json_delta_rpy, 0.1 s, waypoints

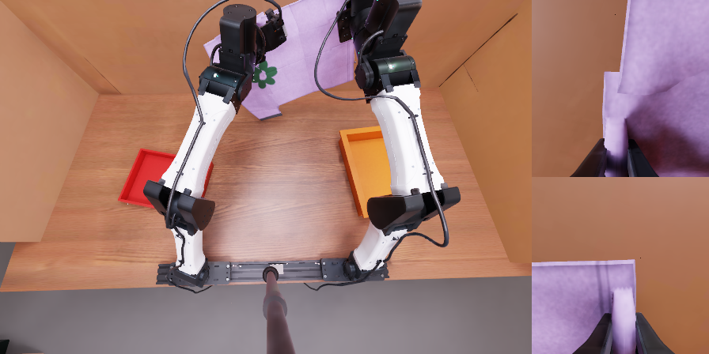R 598 -183 487, 100 -1 -4, 1 -92 39, 11. L 594 65 422, 98 -6 -20, -21 -40 -89, 11. Camera 63 32 796, 33 -1 -94, -2 -100 0

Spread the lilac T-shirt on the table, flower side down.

{"right": {"position": {"x": 3.7, "y": -3.7, "z": 8.3}, "rotation": {"roll": -0.5, "pitch": -1.7, "yaw": 0.5}, "grip": 0.00}, "left": {"position": {"x": 8.7, "y": 1.6, "z": -6.3}, "rotation": {"roll": 0.9, "pitch": 0.4, "yaw": -1.0}, "grip": 0.00}}
